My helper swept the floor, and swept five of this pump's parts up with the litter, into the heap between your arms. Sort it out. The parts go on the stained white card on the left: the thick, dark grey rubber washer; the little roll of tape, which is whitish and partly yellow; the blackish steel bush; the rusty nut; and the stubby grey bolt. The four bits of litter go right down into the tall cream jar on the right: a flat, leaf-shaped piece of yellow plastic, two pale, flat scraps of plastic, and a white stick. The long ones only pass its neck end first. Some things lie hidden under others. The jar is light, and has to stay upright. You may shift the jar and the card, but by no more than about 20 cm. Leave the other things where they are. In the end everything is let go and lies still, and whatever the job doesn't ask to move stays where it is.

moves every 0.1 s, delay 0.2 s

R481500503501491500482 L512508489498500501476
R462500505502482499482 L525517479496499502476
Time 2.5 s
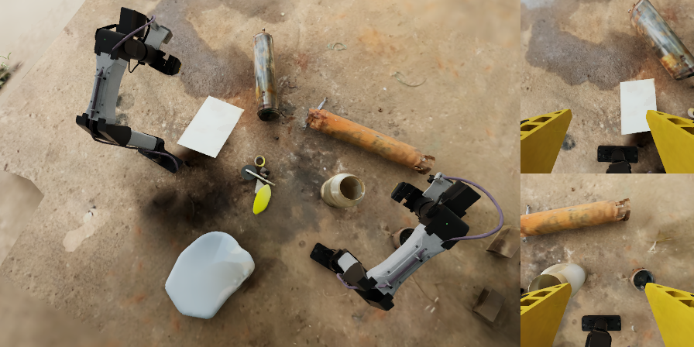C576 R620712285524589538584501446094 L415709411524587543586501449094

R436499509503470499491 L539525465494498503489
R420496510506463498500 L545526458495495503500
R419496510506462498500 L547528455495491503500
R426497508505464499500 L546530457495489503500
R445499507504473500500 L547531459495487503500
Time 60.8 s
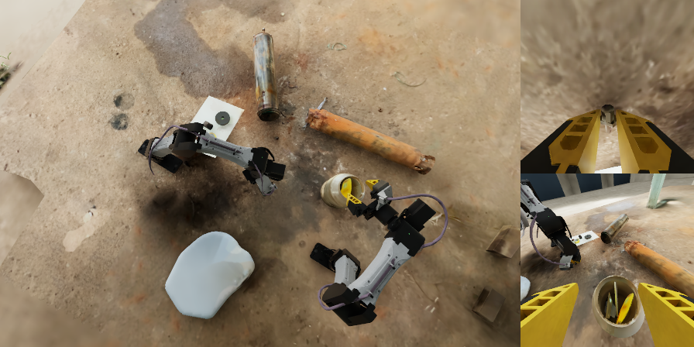C576 R577716295449546573584509553076 L494779319496600502416498445018

R519492493467518475500 L482455545499499493490
R520495494474517479500 L468466562499499493490
R520494495481515482500 L463477566499500493490
R516495496489511487500 L458488565500502495490
R512494499496507490500 L457492564500503496490
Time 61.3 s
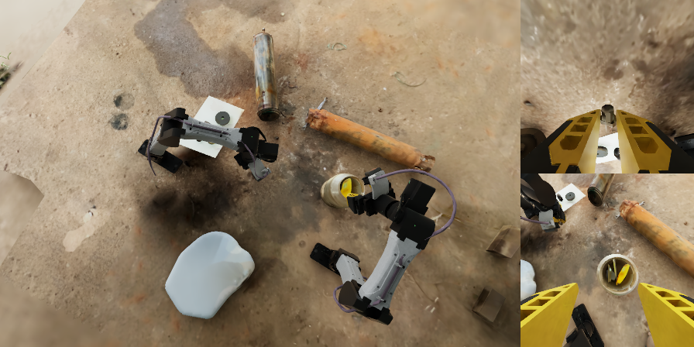C576 R578713293470580552591508541076 L484767334496600501419497441018

R508493499500504493500 L458492563500504496490
R504492500501502495500 L459491564500505495490
R502491500502501496500 L459492564500506495490
R502490501502501497500 L459493564501506495490
R501493500 L458494563501507496490
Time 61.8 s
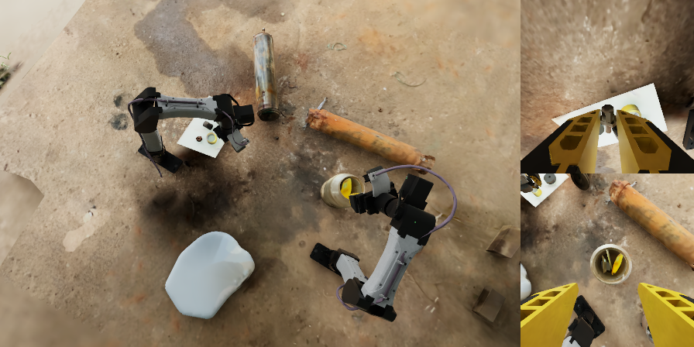C576 R581714292480586547594503534076 L462766364496600498423496437018

R500496500 L458494563501507496490
L461506559501507496490
L463518555501507496490
L475529536501508497490
L486536521500508498490
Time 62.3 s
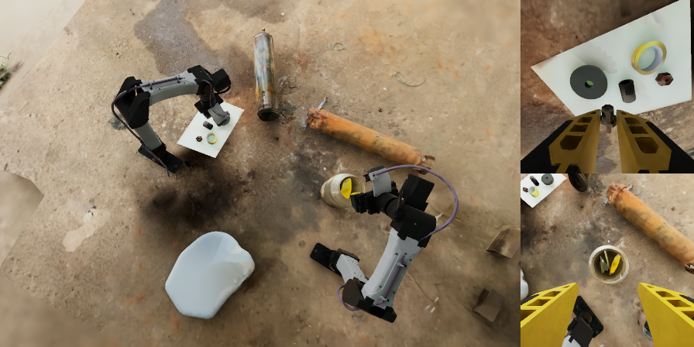C576 R582712292482586548594501533076 L445768387499600497425497434018

L495535507499507500490
L497530502498505501490
L499521503499503501490
L500516504
L500510504
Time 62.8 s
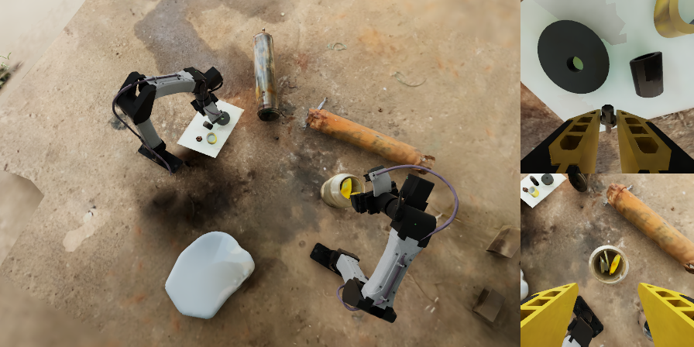C576 R582712292482586548594501533076 L440780394501600498421500438018

L499506503
L500504504
L500504504
L500503504
L500503504
L500503503
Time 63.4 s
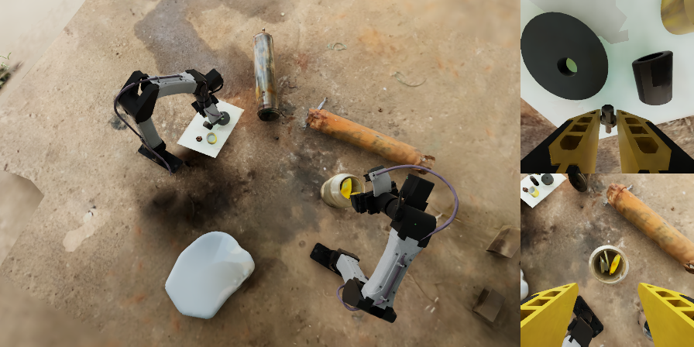C576 R582712292482586548594501533076 L440783394501600497421499439018

L500502503
L501500502
L501499502
L501499502
L501499502
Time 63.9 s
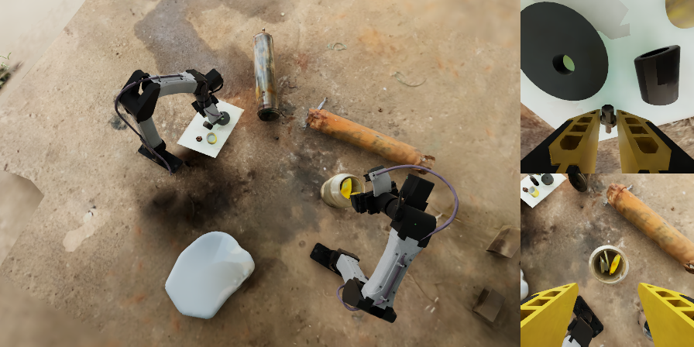C576 R582712292482586548594501533076 L439784394501600497420499439018

L502499501
L502499501
L501499501
L501499501
L501499501
L501499501
L501499501500500499540
L501499501500500499540
L501499501500500500531
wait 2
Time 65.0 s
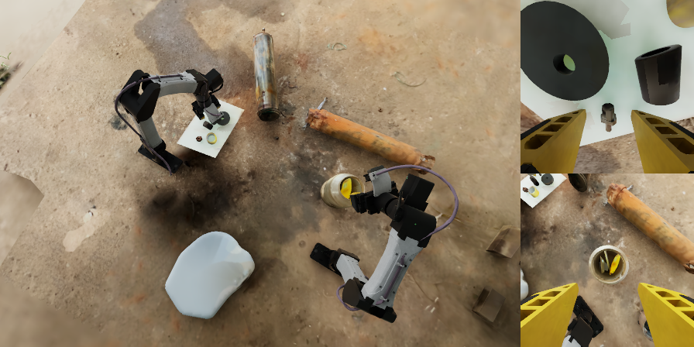C576 R582712292482586548594501533076 L439784395501600497420499440057

hold
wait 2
L503488503
L506477506
L505460505
L502451502
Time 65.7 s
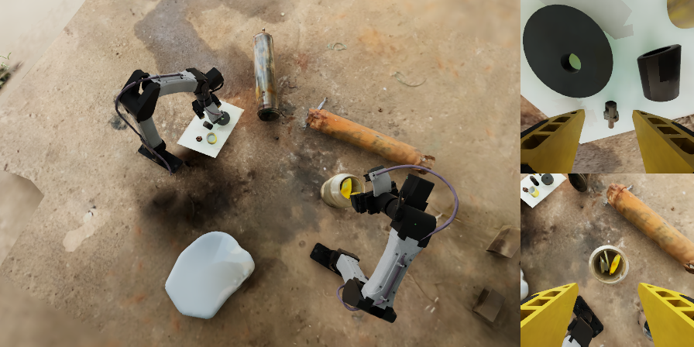C576 R582712292482586548594501533076 L440782396501600497420499440060

L499453499502500498500
L499457499505500496500
L498472498504500496500
L498484499503500497500
L499491499
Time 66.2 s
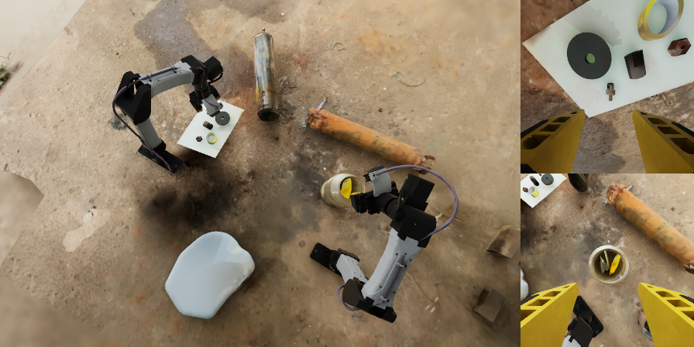C576 R582712292482586548594501533076 L440767396500600496420497439060

L499492499
L499492499
L499492499
L499493499
L499495499
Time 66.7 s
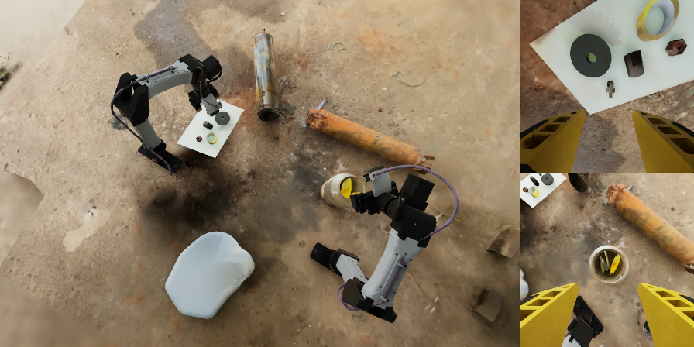C576 R582712292482586548594501533076 L440765396501600497420499439060

L499498499
hold
hold
hold
hold
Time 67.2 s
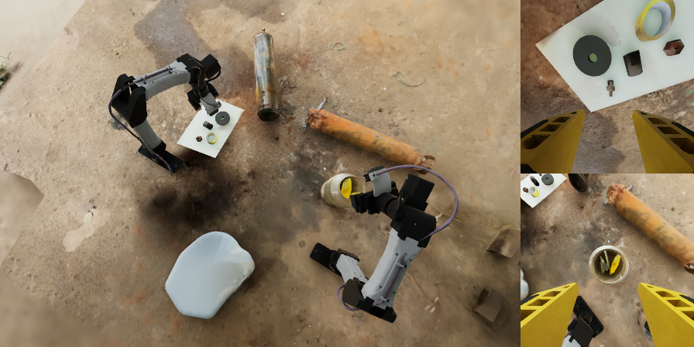C576 R582712292482586548594501533076 L440764395502600498420500439060

hold
hold
hold
hold
hold
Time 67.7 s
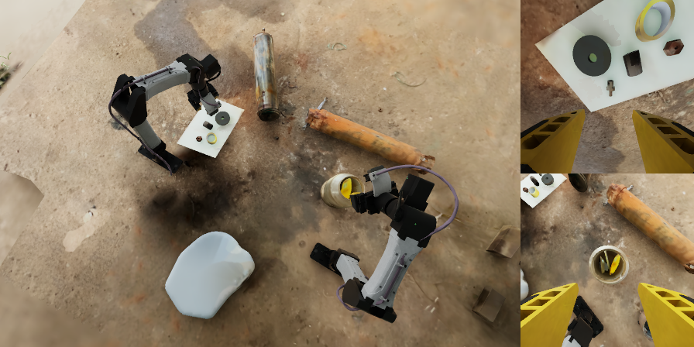C576 R582712292482586548594501533076 L440764395502600498420500439060

hold
hold
hold
hold
hold
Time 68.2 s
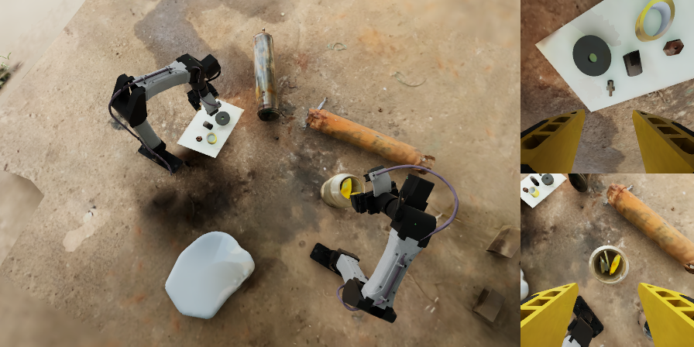C576 R582712292482586548594501533076 L440764395502600498420500439060

done
